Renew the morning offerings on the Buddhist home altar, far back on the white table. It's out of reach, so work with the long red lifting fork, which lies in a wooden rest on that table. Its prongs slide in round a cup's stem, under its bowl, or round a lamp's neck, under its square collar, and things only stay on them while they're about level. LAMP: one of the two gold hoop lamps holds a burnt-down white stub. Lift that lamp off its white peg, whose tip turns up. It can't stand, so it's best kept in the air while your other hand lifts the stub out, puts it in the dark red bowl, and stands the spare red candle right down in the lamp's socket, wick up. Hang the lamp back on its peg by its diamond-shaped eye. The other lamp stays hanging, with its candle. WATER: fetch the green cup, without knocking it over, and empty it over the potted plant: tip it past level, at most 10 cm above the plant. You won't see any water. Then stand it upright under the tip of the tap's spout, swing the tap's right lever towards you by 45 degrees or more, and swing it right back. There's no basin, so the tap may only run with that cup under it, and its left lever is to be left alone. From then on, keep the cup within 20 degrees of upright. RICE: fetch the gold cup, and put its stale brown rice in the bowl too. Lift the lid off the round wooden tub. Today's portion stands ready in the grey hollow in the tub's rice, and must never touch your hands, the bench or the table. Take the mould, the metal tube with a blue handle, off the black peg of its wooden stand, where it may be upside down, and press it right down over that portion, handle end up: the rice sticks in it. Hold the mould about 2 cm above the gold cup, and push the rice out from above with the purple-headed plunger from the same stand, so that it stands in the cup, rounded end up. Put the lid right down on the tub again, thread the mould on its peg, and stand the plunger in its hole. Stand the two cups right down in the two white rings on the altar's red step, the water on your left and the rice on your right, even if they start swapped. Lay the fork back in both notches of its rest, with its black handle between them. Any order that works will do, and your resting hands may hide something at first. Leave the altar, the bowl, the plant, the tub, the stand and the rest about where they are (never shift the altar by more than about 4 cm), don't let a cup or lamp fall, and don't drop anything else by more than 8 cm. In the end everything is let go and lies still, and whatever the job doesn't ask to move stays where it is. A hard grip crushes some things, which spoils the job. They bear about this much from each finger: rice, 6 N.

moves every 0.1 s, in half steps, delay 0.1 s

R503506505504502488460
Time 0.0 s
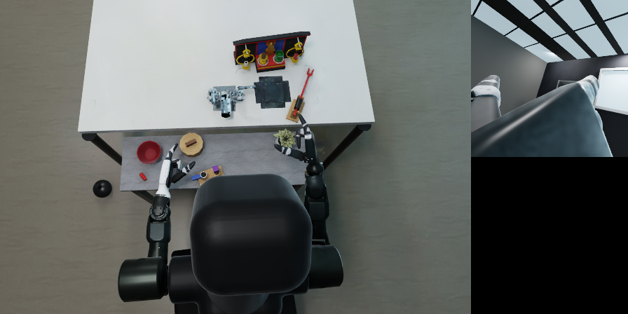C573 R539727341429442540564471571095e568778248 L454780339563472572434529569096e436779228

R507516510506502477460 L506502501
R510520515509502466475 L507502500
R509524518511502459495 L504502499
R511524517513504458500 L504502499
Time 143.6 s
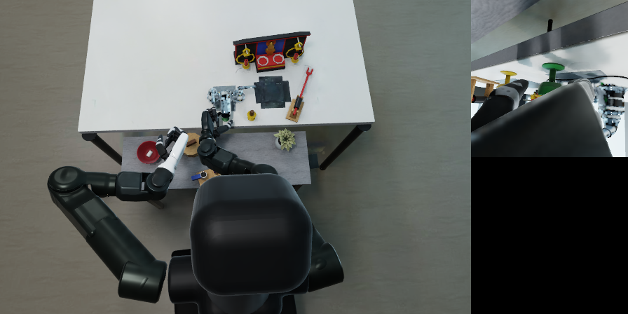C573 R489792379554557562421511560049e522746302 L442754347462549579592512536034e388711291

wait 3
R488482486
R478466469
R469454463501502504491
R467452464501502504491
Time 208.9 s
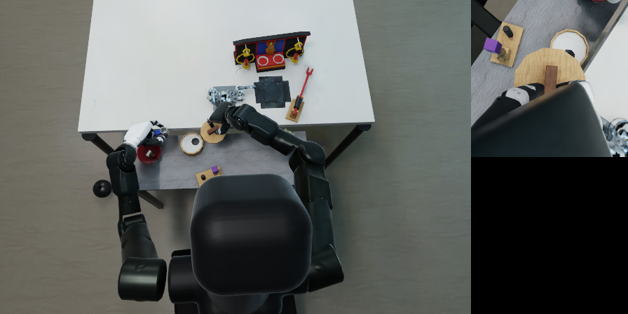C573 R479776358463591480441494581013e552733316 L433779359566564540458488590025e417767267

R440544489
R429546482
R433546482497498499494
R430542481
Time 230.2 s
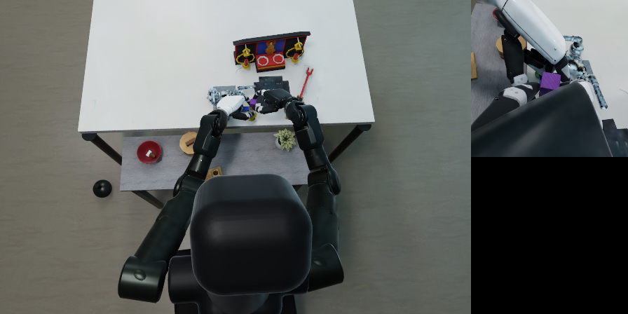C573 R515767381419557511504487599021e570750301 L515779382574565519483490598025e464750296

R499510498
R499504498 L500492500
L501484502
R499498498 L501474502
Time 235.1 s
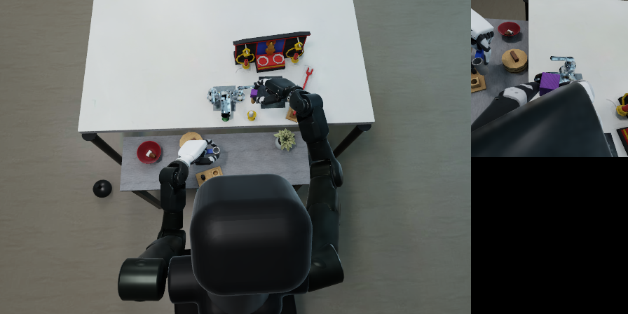C573 R515748380419557511504487599020e570743307 L481784340573564525476490597025e446777254

L451518436500498500490
L464522452
L464520452e464506445
L464516449e457504442
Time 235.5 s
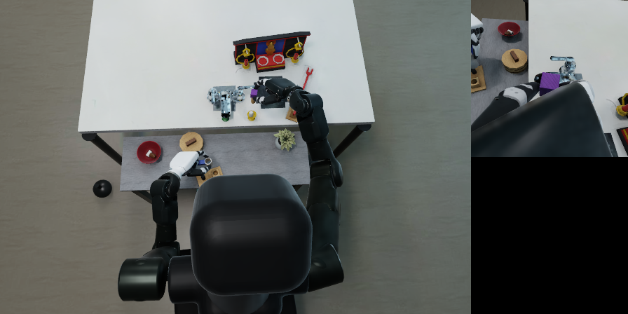C573 R515748380419557511504487599020e570743307 L474786330573563525475490596025e441779245

L457516449502498503490
L469518460
L480520470
L486522478
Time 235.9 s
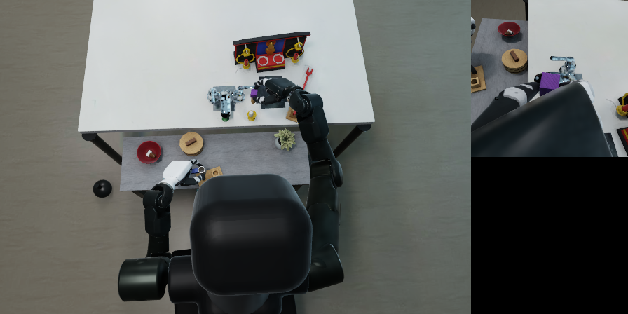C573 R515748380419557511504487599020e570743307 L468789323572564527474489596025e436779236

L487522480e477496472
L489518483497500499490e478496481
L497518488
L505518497
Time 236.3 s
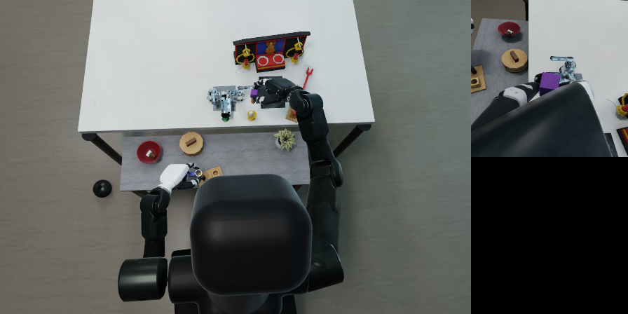C573 R515748380419557511504487599020e570743307 L466791321571564528473488596025e434779233

L509518499
L507516500
L509516499
L508512497
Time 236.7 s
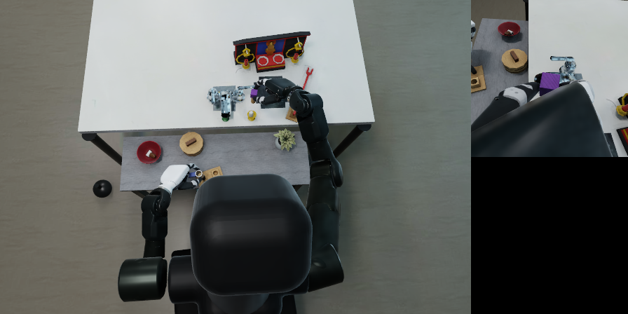C573 R515748380419557511504487599020e570743307 L466794322571564528473489596025e434779232

L507508496
L503504498
L503502498
L503500498
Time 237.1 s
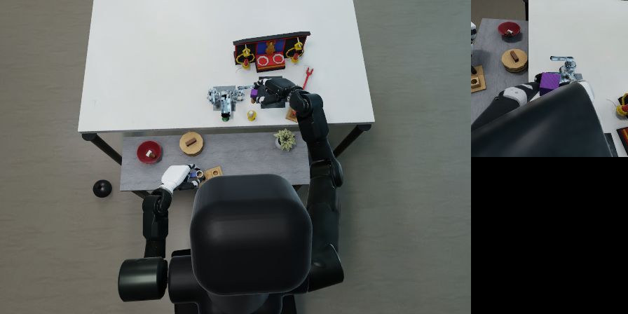C573 R515748380419557511504487599020e570743307 L466795322571564528473489596025e434779232

L503500498
L503500498
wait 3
L503502501
L504506502
L506508506
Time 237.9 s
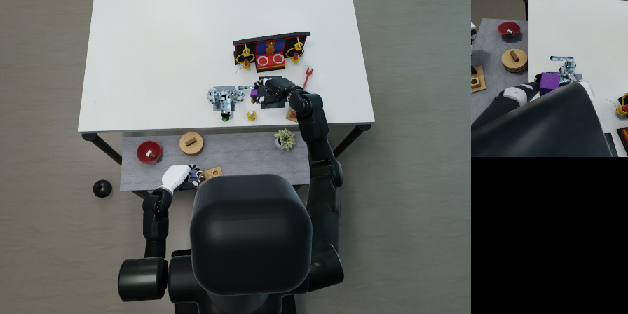C573 R515748380419557511504487599020e570743307 L467796322572564527474489596025e434779232

L504508507
L504506507
L504506507
L501508502
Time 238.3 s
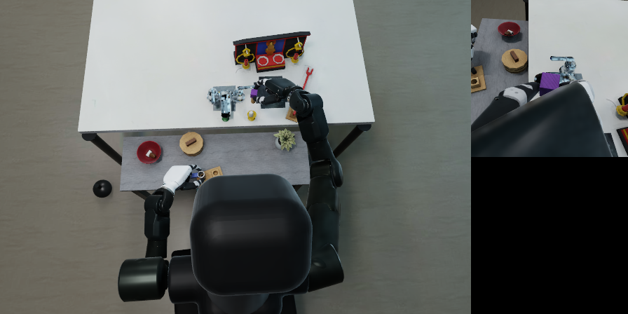C573 R515748380419557511504487599020e570743307 L468798322572564527473490596025e435779232

L499512498
L499510498
L499506498
hold
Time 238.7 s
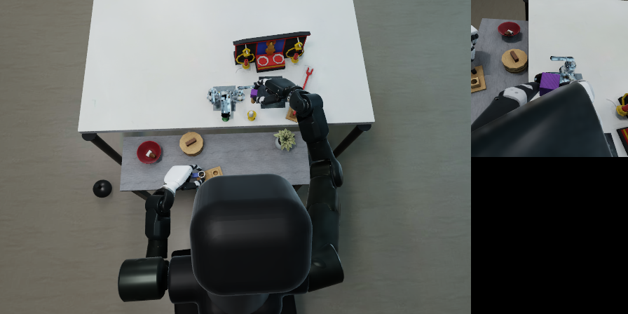C573 R515748380419557511504487599020e570743307 L468799322572564527474489596025e435779231

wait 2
L500510500
L500520500
L501526497
L501524497
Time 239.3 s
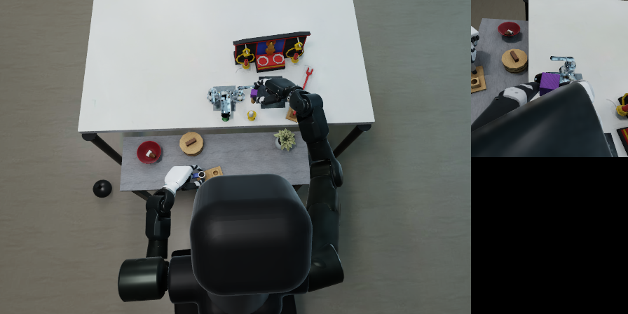C573 R515748380419557511504487599020e570743307 L468802322572564527474489596025e435779231

L500518500
L500516500
L500516500
L500516500
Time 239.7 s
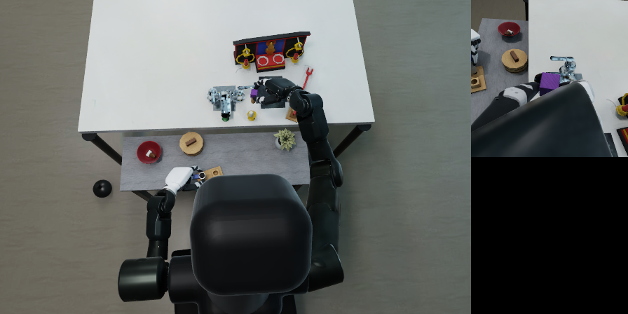C573 R515748380419557511504487599020e570743307 L468805322572564527474489596025e436779230

L499514498
L500508500
L502504499
L502502499498500501532
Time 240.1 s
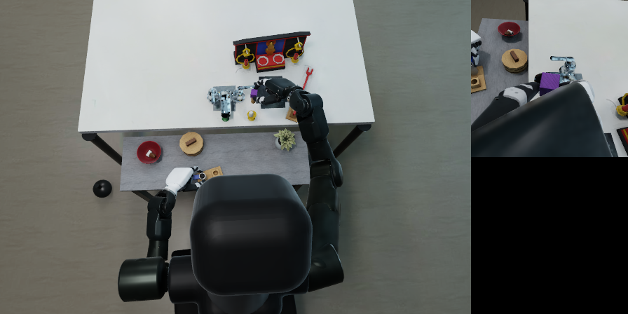C573 R515748380419557511504487599020e570743307 L468806322572564527474489596025e436779230

L500502500498500501532
L500500500498500501519
L500500500498500501505
hold
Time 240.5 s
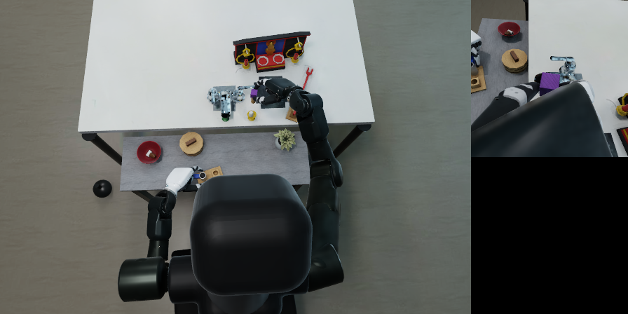C573 R515748380419557511504487599020e570743307 L468807322571565527474489596043e436779230

hold
hold
hold
hold
hold
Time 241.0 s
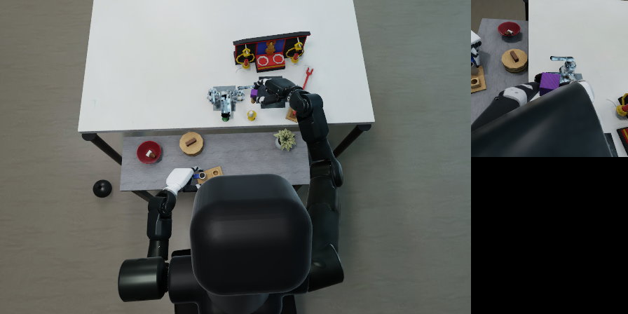C573 R515748380419557511504487599020e570744306 L468807322571565526474490596043e435779230

hold
R484516479500496500490 L482484495
R471532459499494498490 L466466489
R473532463 L467466493
R469538456496494501490 L461470495
R464538449498492501490 L465470490
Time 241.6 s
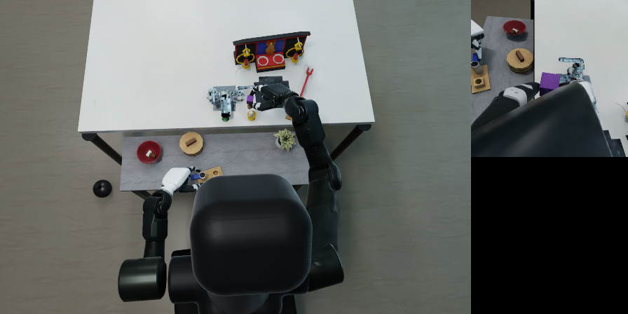C573 R511751374419558509501487599020e569748303 L465801320572565525475490596043e432779230

R458544439498490501490 L460464490
R457546437496490501490 L452462493
R458544439497492499490 L448458493
R459542441498492501490 L445458496
